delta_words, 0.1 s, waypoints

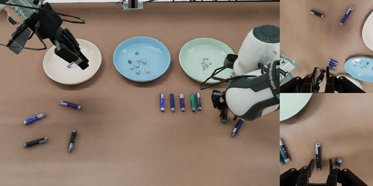R 281 830 474, 0 100 1, 95 0 -31, 39. L -146 642 525, 58 76 -27, -12 41 90, 24. Camera 854, 1 83 55, 100 -1 0

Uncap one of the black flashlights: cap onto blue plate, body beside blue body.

R left 4 down 8 away 8 tipaway 0 close 1 L right 0 tipaway 0 open 1
